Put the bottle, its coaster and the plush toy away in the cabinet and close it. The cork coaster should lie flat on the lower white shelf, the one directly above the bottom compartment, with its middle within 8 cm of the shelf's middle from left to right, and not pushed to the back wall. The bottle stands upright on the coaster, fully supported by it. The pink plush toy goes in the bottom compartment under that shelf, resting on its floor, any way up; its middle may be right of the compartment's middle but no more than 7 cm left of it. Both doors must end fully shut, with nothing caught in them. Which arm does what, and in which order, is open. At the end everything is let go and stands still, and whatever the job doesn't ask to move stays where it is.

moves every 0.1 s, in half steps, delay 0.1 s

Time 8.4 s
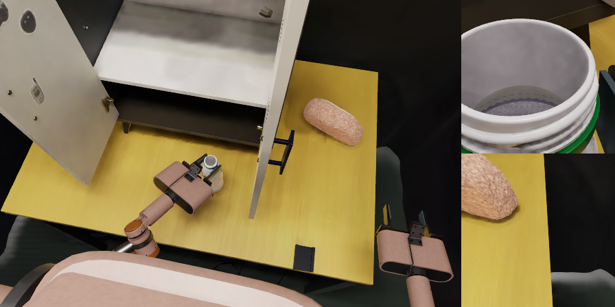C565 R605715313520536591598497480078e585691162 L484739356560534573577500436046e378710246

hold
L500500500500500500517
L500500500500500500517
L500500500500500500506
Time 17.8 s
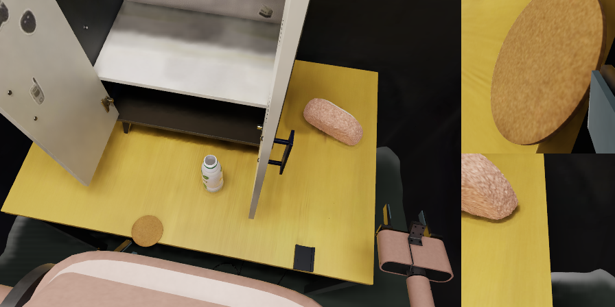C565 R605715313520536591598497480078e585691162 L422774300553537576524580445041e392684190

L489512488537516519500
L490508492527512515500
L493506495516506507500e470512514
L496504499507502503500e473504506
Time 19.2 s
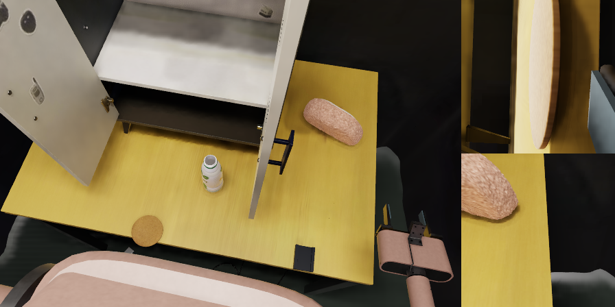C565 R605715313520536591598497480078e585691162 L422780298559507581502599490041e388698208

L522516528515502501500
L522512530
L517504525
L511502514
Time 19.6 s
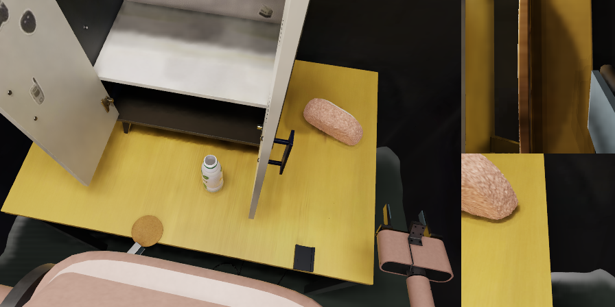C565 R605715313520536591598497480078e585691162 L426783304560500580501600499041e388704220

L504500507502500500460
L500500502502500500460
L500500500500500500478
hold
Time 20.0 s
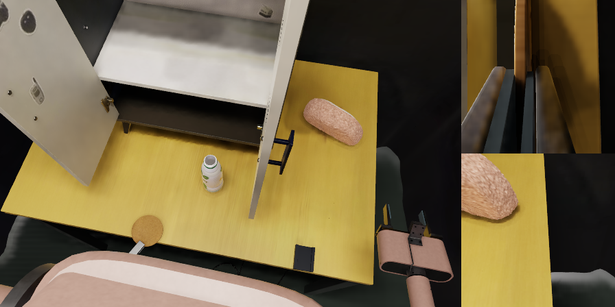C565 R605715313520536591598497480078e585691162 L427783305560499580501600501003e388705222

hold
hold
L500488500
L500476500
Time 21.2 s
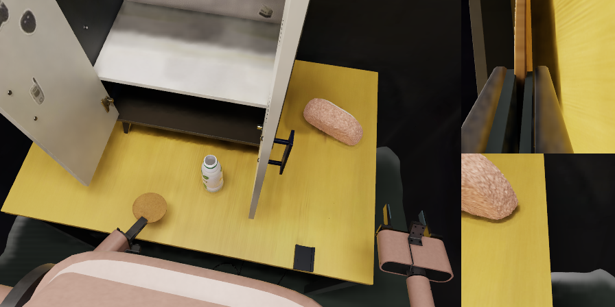C565 R605715313520536591598497480078e585691162 L435751318553526580488596477002e384685193

L544382548479498518498e306526582
L538388545478498521499
L553384549486496513499e399574659
L560384555493494507499e506580629
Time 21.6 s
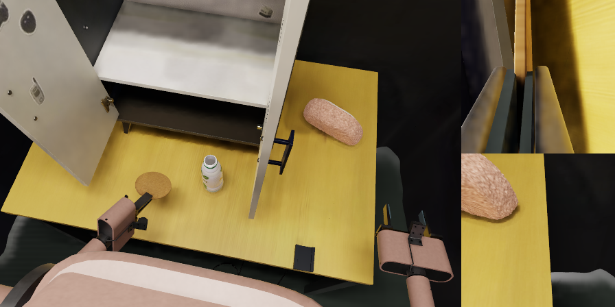C565 R605715313520536591598497480078e585691162 L441730329544546577477589460002e360689206

L564396563513486493499
L568402572531478483499
L564414575538476484498
L566422572538476484498e616524517
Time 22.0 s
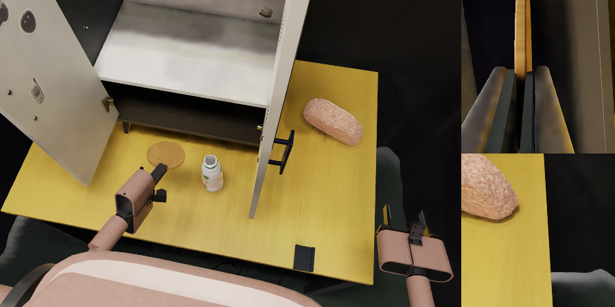C565 R605715313520536591598497480078e585691162 L455708343537533587486594470002e372701219

L548430584538476488498e580532563
L541442594539480492498
L525462574528484496498
L514478550518490500498e499524586
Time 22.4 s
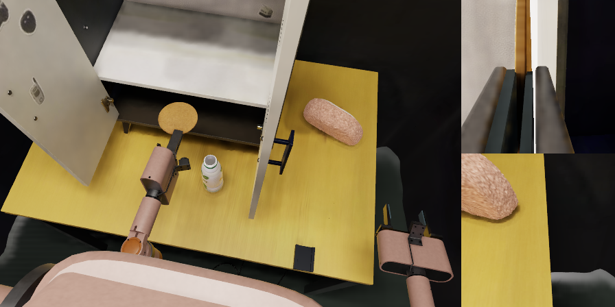C565 R605715313520536591598497480078e585691162 L465695360524506597500600494002e389707229

L505490525508496500498e483516558
L504496507
hold
hold
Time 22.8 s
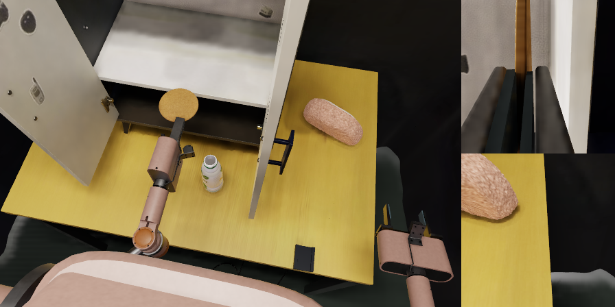C565 R605715313520536591598497480078e585691162 L465693365520500598500600500002e390709240

hold
L503502516
L507506533
L512510561e499512576
L517514582e498512602
L516512580
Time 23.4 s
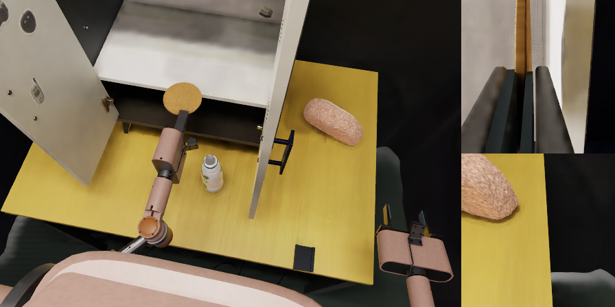C565 R605715313520536591598497480078e585691162 L467695374520500598500600499002e391710248

L515512573
L508514551
L505514534e486498554
L503510516e478498545
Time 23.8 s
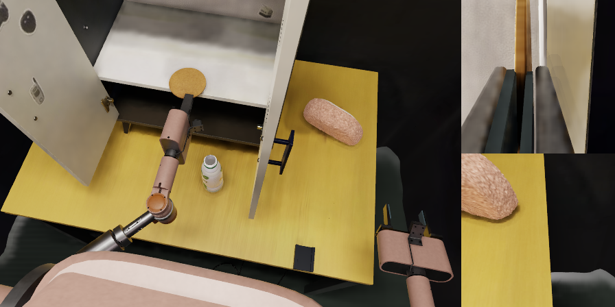C565 R605715313520536591598497480078e585691162 L470698387520500598500600500002e392711261

L505508505
L500504502502500500540
L500500500500500500540
L500500500500500500531
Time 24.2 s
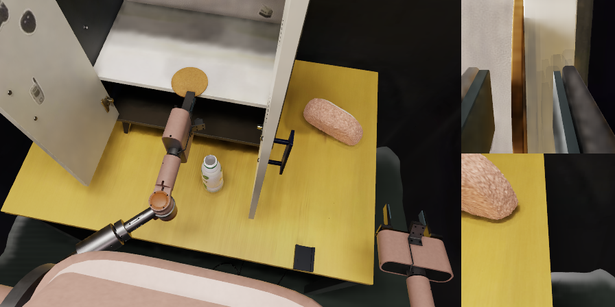C565 R605715313520536591598497480078e585691162 L470700388520500598500600500030e390711266

L500500500500500500509
hold
hold
hold
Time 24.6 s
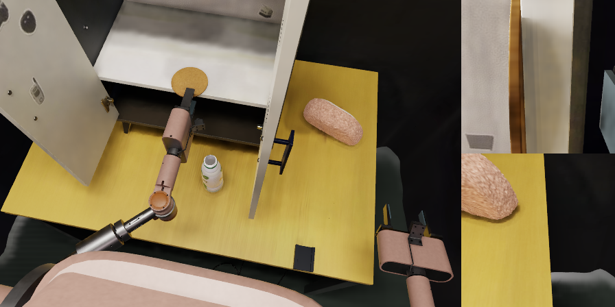C565 R605715313520536591598497480078e585691162 L470700388520500598500600500049e390711266

hold
L499506506496500501500
L496510511490500502500
L494518520484500501500e500498520
L493522526480500502500e498496531
L495520517486500501500
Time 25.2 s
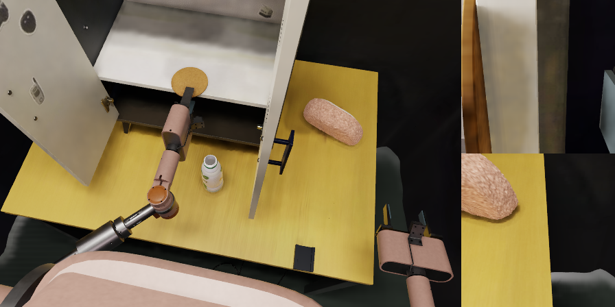C565 R605715313520536591598497480078e585691162 L469703391520509598498600491049e390711268

L497522507493500497500
L498516502
L500510500e484496522
L500508500e484496522
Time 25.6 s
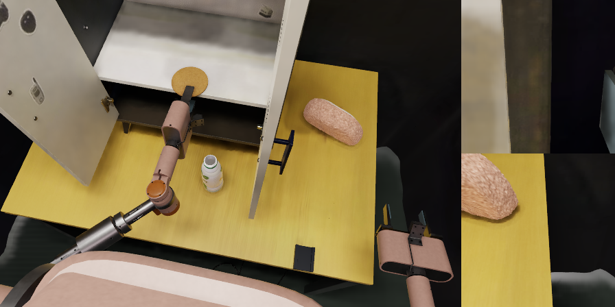C565 R605715313520536591598497480078e585691162 L469705393520513597499599488049e390710270

hold
hold
hold
L499504506
L501506514
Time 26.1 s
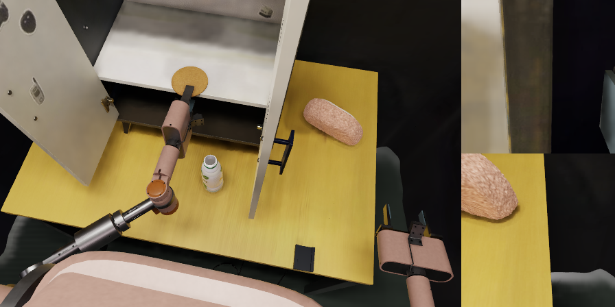C565 R605715313520536591598497480078e585691162 L469705393520512597498599488049e388710273

L506504531
L509504547
L510502549e505488554
L509502543e500486553
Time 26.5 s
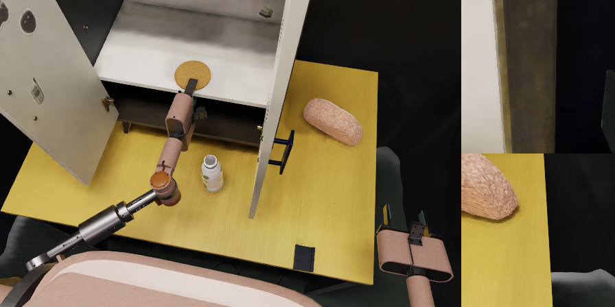C565 R605715313520536591598497480078e585691162 L471705400521512597498599488050e390709278

L503490526
L502478508
L494474469
L487470435
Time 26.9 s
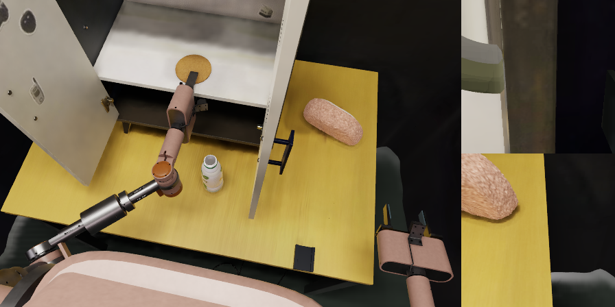C565 R605715313520536591598497480078e585691162 L471704404520513597498599487051e389708283

L483478405e463512446
L480488390499500496500e458512433
L485484417498500480517
L492478449495498464518
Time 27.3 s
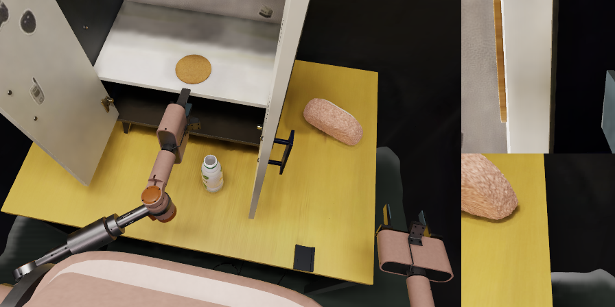C565 R605715313520536591598497480078e585691162 L467701385520514597502599486057e384710272

L498472470493498455505
L498470482492498449500
L500470488494498450500
L500470488494498450500
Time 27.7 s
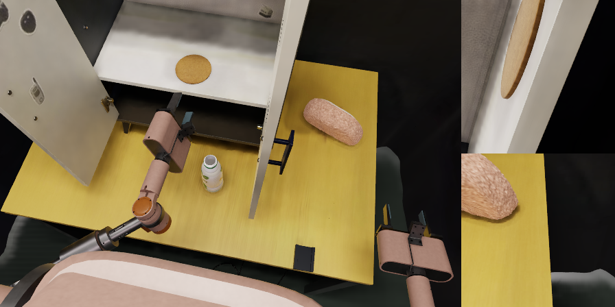C565 R605715313520536591598497480078e585691162 L466696380523511597536591481068e383711264

L500470488494498448500e501500484
L497468486494498448500e500500488
L498474490494498462500
L499482494497498474500
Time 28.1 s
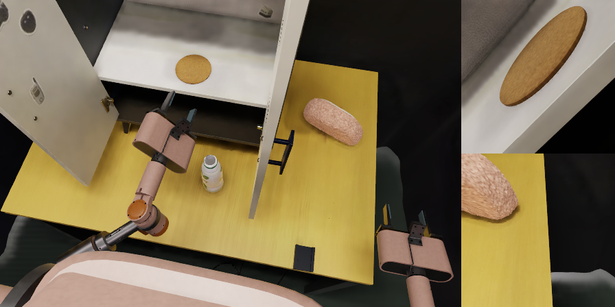C565 R605715313520536591598497480078e585691162 L466690377525508597567571477068e383711260

L499490496500500488500
L500496498e495500505
hold
L502496500
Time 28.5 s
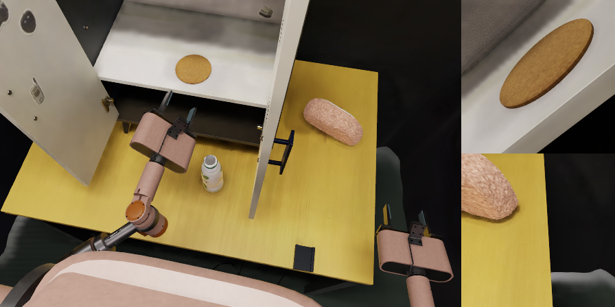C565 R605715313520536591598497480078e585691162 L466689376525507597573564477068e384711259

L502496500
L500496500
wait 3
L502510487495502495500
L502522477492504489500
L501546453484508481500
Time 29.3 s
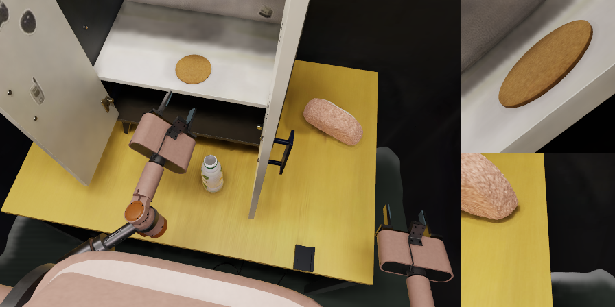C565 R605715313520536591598497480078e585691162 L466689375526507596575562475068e382711257

L500568431476512474500
L502580418472514471500e444486434
L501584414469516469500e438482433
L508586419470518471500
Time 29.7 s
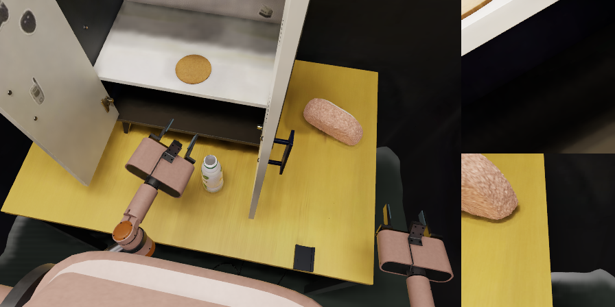C565 R605715313520536591598497480078e585691162 L467703361537517591582539459068e374709246

L512588428468518474500
L527588452467518476500
L539588470465518480500
L534564485475514487500
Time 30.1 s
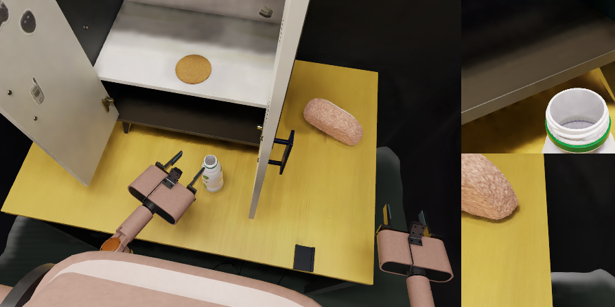C565 R605715313520536591598497480078e585691162 L472721348554530579581510442068e365706239

L520538496486508493500
L510518498493504497500
L502504500
hold
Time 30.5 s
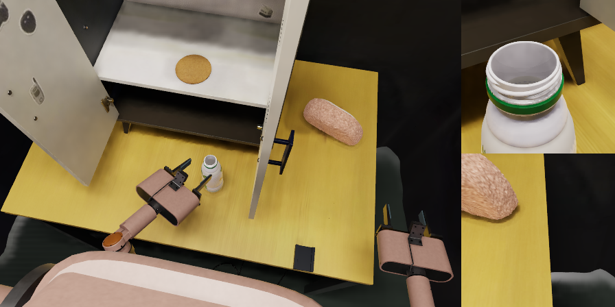C565 R605715313520536591598497480078e585691162 L475729346559534573578500437068e364707244

hold
hold
R499502515500496500500 L505510505
R496504529500490500500 L511518512
R492506563500480502500 L518532527
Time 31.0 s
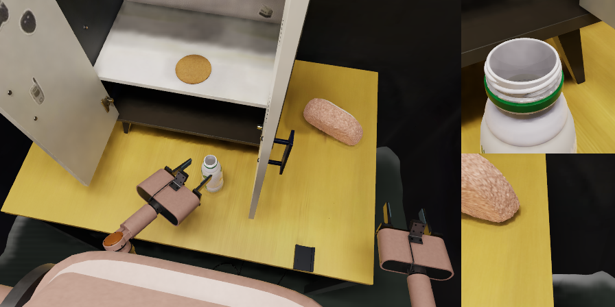C565 R605715315518535592598497482078e589692165 L476730347560534573577500437068e364707245

R489510588498472502500 L526542538
R488508604498468500500 L528538539
R488508613500464500500 L530528539
R487510609500466500500 L522516528
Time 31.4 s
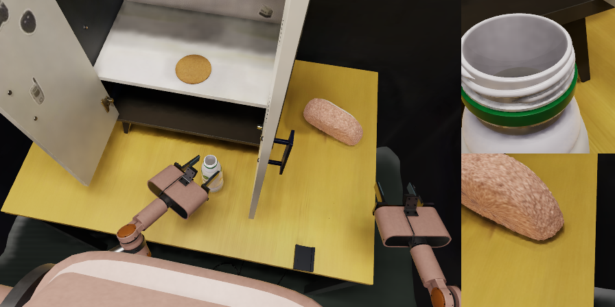C565 R601717333498537593600500502078e614694181 L481738354560535572577500436068e371709248

R490512600498468500500e628458627 L514506518
R497504574500478500500 L508502509500500500460
R497504547498486502500 L503500504500500500460
R500502522500494500500 L500488500500500500480
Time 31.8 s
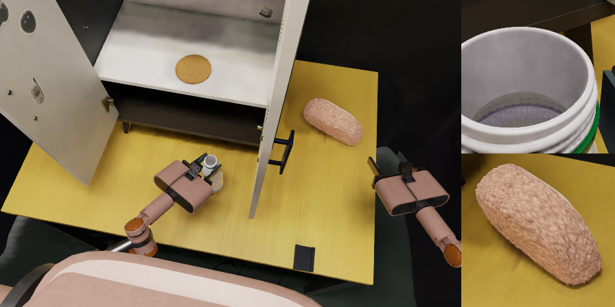C565 R600718351480536591598501522078e637688203 L484739357560534573577501436047e374710252

R498506502 L500474500500500500483
L500442502500500498483
L495420505500498498483
L488400511
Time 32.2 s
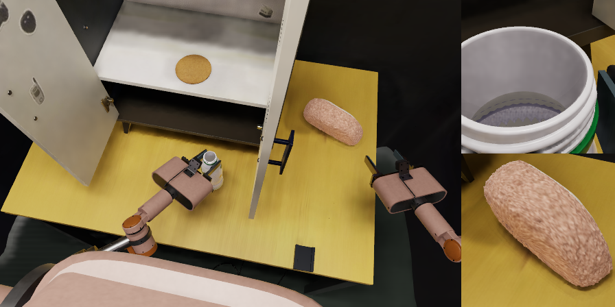C565 R599719352478537590597501524078e640686206 L483731358559535573578500437045e372710256

L481388516502496500490
L477384519
L474382524500494498490
L474380524500494498490
